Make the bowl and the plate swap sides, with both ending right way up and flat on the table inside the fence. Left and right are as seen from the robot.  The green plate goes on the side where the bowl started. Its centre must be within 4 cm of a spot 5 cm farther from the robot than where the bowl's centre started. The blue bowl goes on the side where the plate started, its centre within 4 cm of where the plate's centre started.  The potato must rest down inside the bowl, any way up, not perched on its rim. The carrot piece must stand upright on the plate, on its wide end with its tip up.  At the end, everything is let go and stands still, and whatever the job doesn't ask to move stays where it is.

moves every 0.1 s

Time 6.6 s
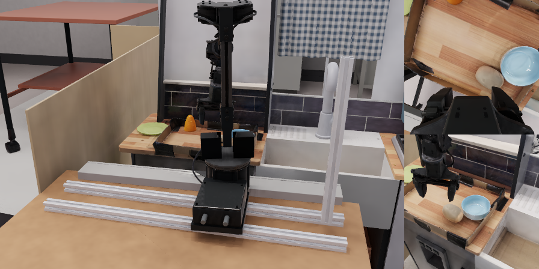C522 R508597514489599502402489482056

R494500503500492500492
R487501504500483499492
R479502506499480499495
R472502510499479499500
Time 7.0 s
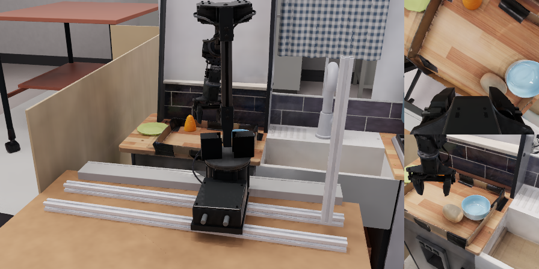C522 R504596516489599503407490464049

R468504511499478499500
R467504511499478498500
R467505510498478498500
R466504510498478498500
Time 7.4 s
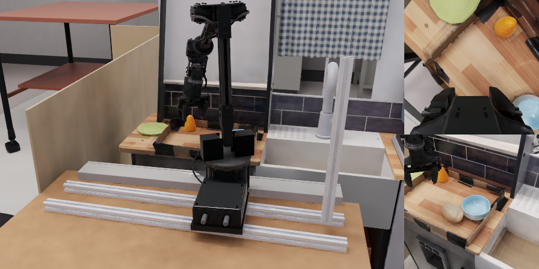C522 R492597522489599503420493440049

R466505510498478498500
R466505509498478498500
R467505510499478498500
R467505510499478498500
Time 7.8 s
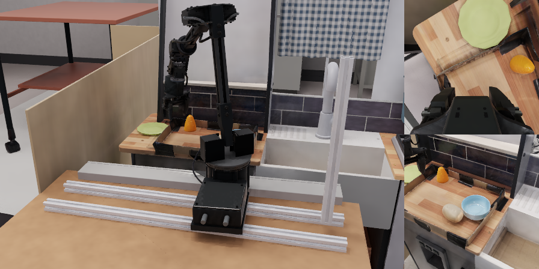C522 R481597528490600502440496420049

R467505510498478497500
R468507511498479497500
R469508512499479497500
R470508512499479497500
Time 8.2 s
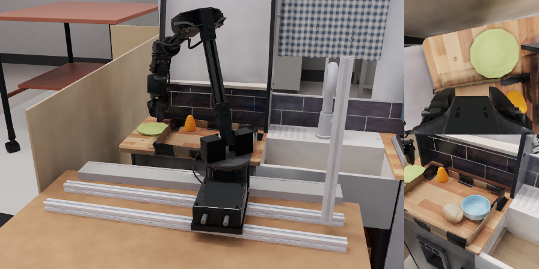C522 R470598535493600502464499407049

R470508513498479498500
R472510515498479498500
R477513518499479497500
R481515520499479497500
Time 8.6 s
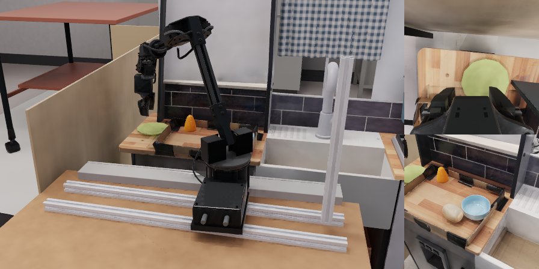C522 R460600544494600502493501400049

R491516519499480497500
R500517517499480497500
R504515513498481497500
R504513512499482497500
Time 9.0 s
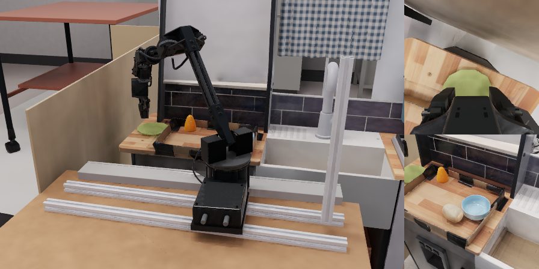C522 R458604550496600502523503403049

R503509506499489497500
R504509504498489498500
R503509504498484498500
R502508502498489498500
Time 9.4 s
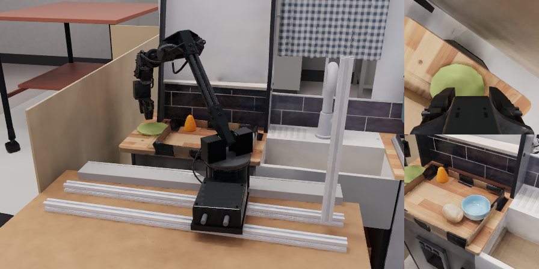C522 R459606554497600503540504408049

R502508501498496498500
R502508501498498498500
R502508501
R502508501
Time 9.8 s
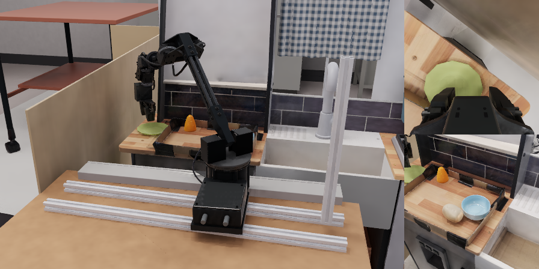C522 R459608555497600503542504409049

R502508500
R502508500
R502507499
R501505498
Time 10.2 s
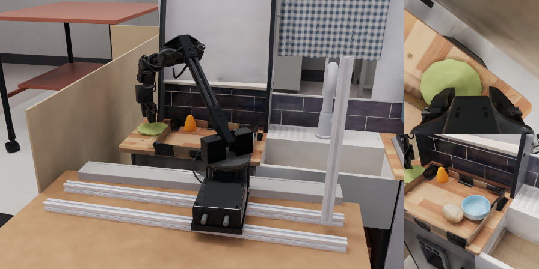C522 R460610556498600502542503409049

R501503498
R500502498
R500503497
R500503497
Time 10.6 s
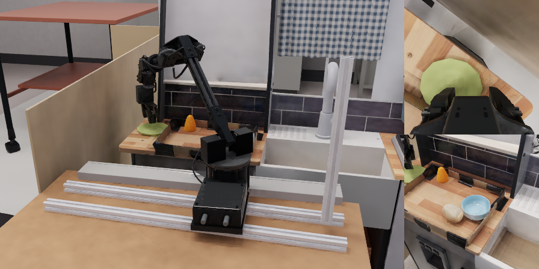C522 R461610556498600502542502409049

R499501498
hold
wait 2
R500508500
R500516500
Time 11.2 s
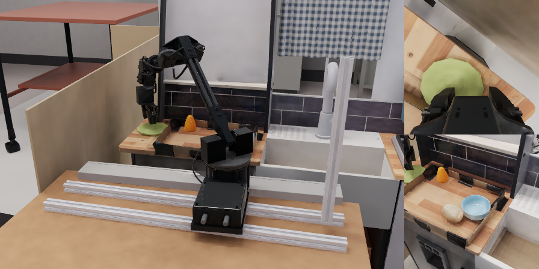C522 R461612556499600501542501409049

R500518500
R500515500
R496505497
R492498493
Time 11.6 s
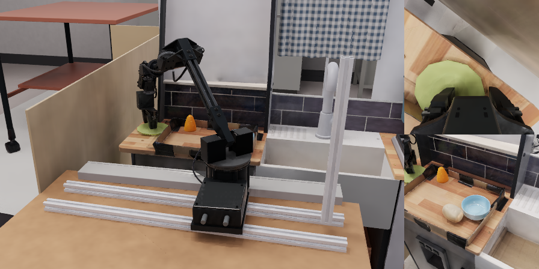C522 R461615556499600501542501409049

R488499488
R488500485
R485500480
R485500476
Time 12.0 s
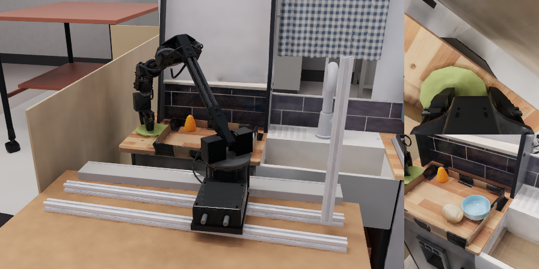C522 R458615551499600501542501409049

R487499471
R488500466
R488500465
R489500468
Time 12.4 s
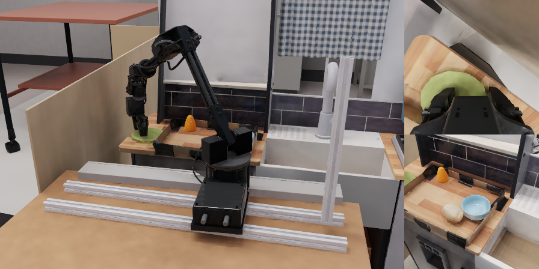C522 R455614540499600502542502409049

R491500476
R492501478
R493501481
R495502483
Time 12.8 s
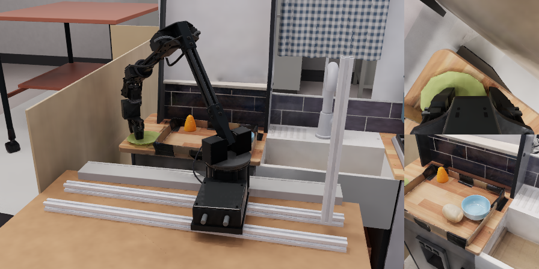C522 R453614534499600502543502410049

R495502487
R495502489
R496501489
R496502488
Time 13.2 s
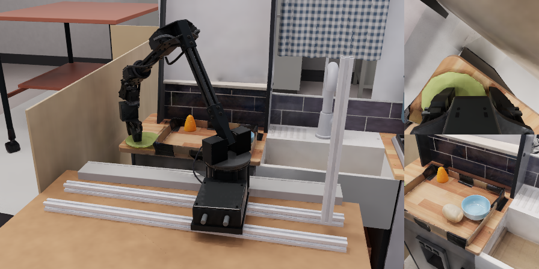C522 R453614531499600502543502410049

R496502490
R496502491
R496501490
R497501491
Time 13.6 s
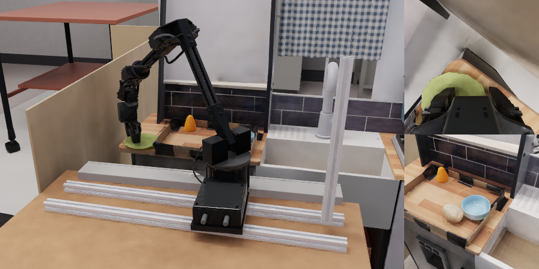C522 R452614528499600502543502410049

R497502494
R497502496
R498501496
R498502496
R498501497
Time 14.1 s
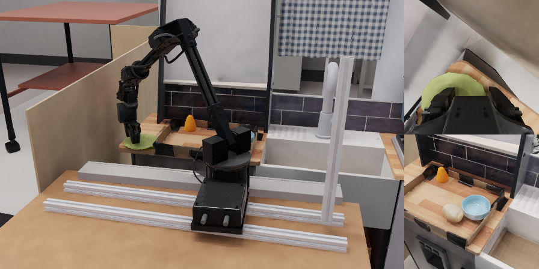C522 R452614528499600502543502410049

R498501497
R499502498
R498500499
R499501498
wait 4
R499500498
R499500496
R498500494
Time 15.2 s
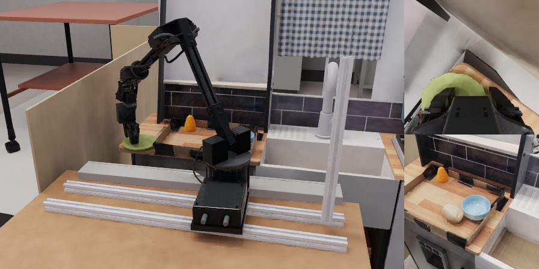C522 R451614527499600502542502409049

R498499493
R499499495
R500500498
hold
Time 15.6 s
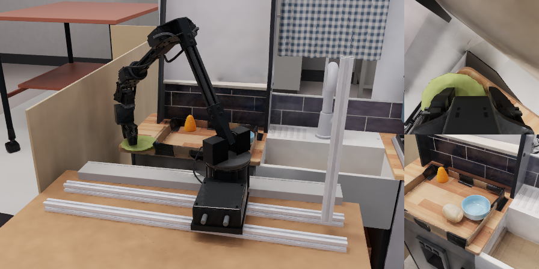C522 R451614525499600502543502410049

hold
R500494502
R499489504
R508481503501502500500
R518473501501504500500
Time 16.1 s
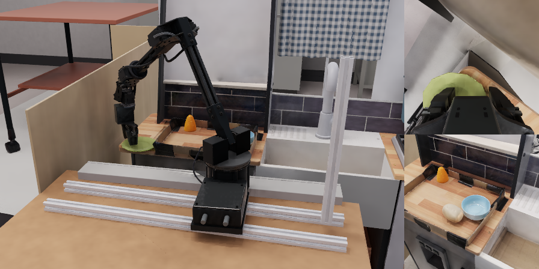C522 R451613523500600500542500409049

R528473501502505501500
R535477501502505501500
R539481502501507501500
R540485503501507501473
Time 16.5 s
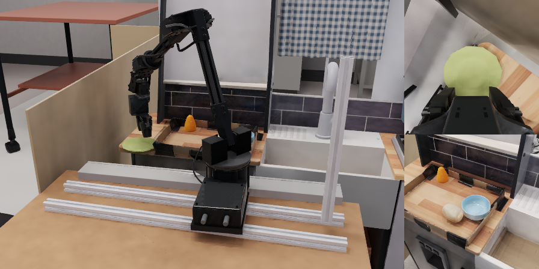C522 R463606521501600499536499407043

R540489502502506501473
R541492502502506501484
R541493501502506501500
R541493501503506501500
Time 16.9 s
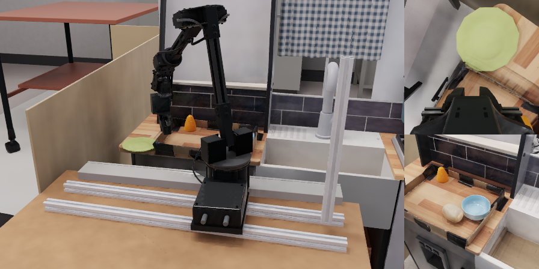C522 R478605519501600499531499405022

R541494501503506501500
R542494501502506501500
R542495501502507500500
R542495500502507500500
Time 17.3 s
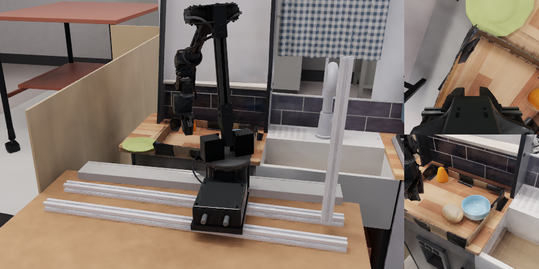C522 R493605518500600499524499403022

R542495500502507500500
R543495500502507500500
R543495500502506500500
R543497499502507500500
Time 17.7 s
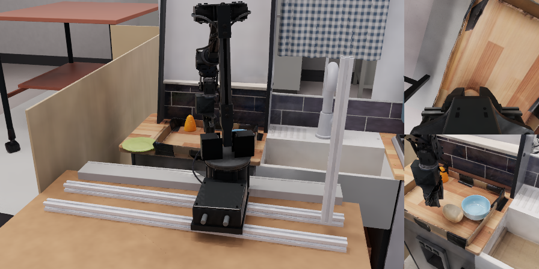C522 R507605516500600499518499402022

R539497499503508500500
R534498500502507500500
R529498500502506500500
R524499501502506500500
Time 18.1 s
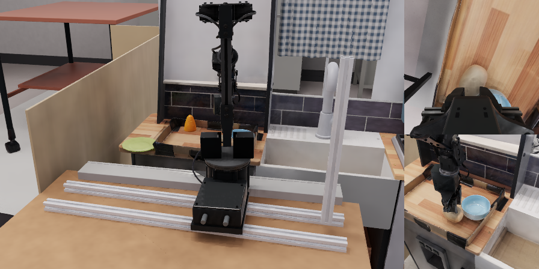C522 R518605515500600500511500401022

R520499501502505499500
R515499501502503499500
R512500501501503499500
R511500501501504499500
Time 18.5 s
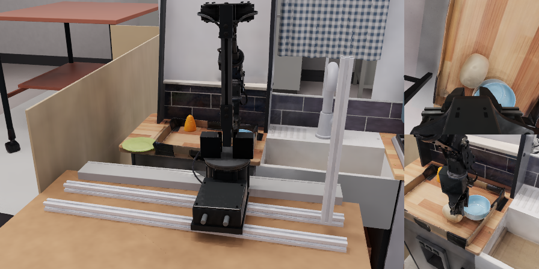C522 R522606515500600501506501400022

R512500501501505500500
R511500501501504500500
R511502501501505499500
R510503501501506499500
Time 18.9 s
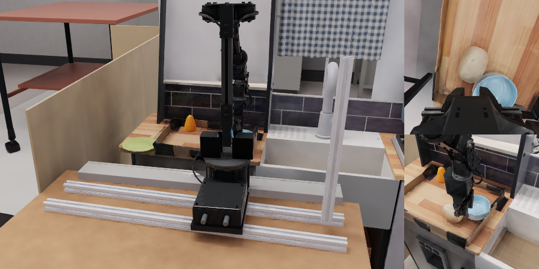C522 R524606515500600502502502400022

R508501501500505500500
R506499501
R505498501
R505498502
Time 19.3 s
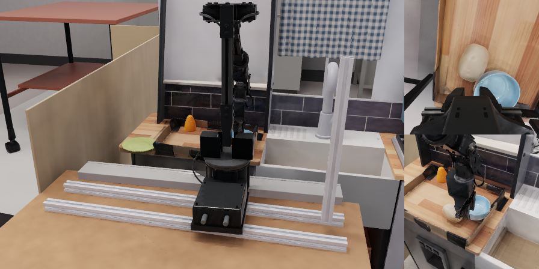C522 R525607515500600501499501400022

R505498501
R505498501
R503499502
R502499502
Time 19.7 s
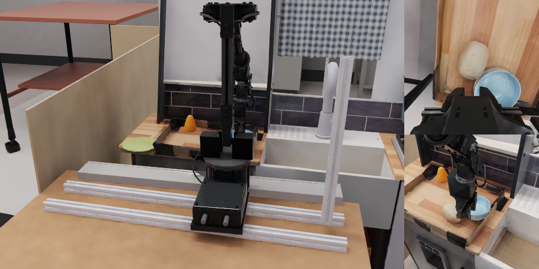C522 R526607515500600501498501400022

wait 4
R501505500
R502511501
R502512501
R501510500
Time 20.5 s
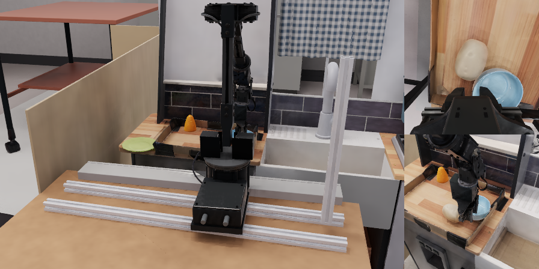C522 R527610516500600501497501400022

R500505500501500500479
R500502500501500499479
R500501500500500499491
hold
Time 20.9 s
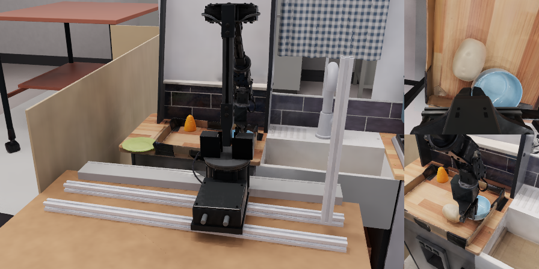C522 R527611516500600502497502400004

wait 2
R499492500
R498484502
R497475505
R497468508
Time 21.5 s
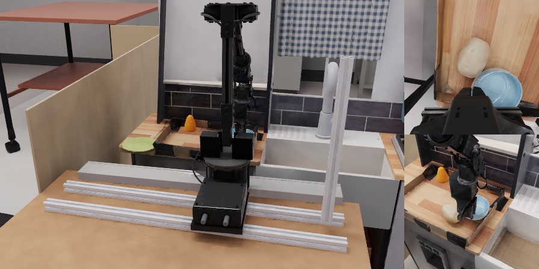C522 R527607515499600498496498400004

R499476509503500500498
R499489506503500500498
R499496502
R499496503
R499496502
R499496502
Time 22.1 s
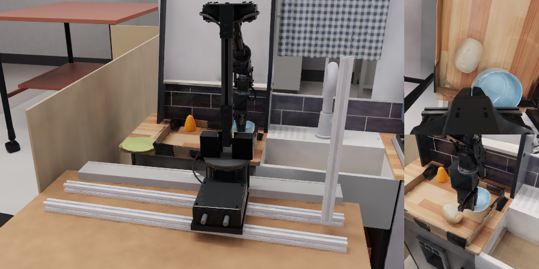C522 R527603516500600500496500400004

R500497502
R499498502
hold
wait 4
R487497505
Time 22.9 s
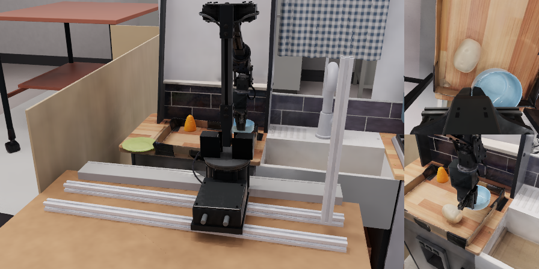C522 R526602517500600500495500400004

R473493509
R477495508
R475496508
R470497509
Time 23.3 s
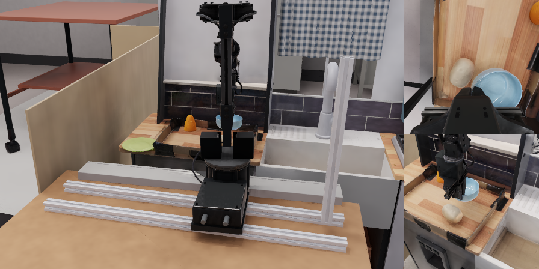C522 R517599520500600501494501400004

R464496512
R473499507
R474501507
R469503509
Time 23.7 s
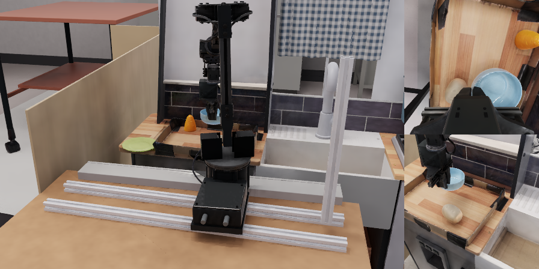C522 R506597524500600503495503400004

R462502512
R474503506
R474504506
R469504508
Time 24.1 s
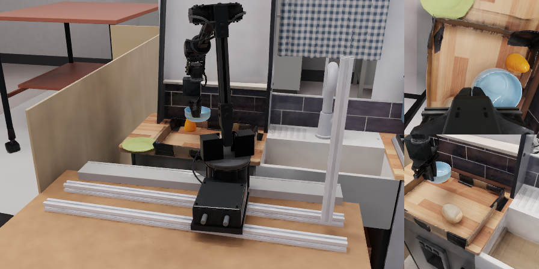C522 R495597528500600503495503400004

R463504512
R474505506
R475506505
R470505508
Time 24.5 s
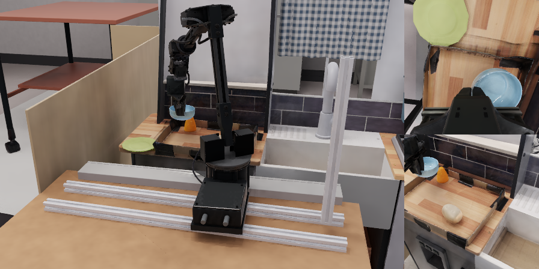C522 R484597532499600503495503400004

R463505512
R474506505
R475511505
R473513507
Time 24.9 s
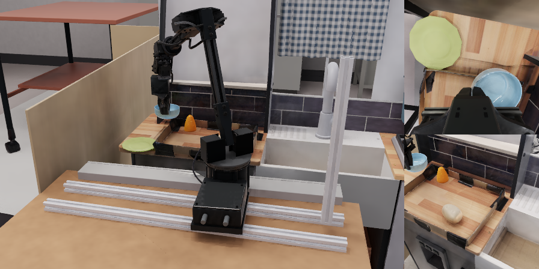C522 R473598536499600503496503400004

R472514509
R482511502
R488513501
R489514502
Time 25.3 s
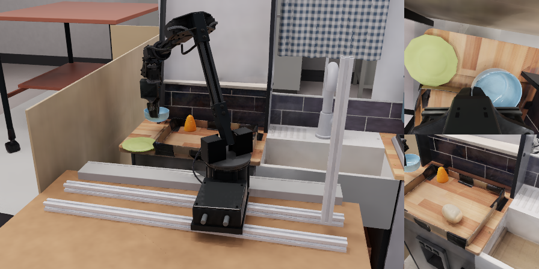C522 R467601538499600502497502400004

R489515503
R492513501
R494511501
R496511501
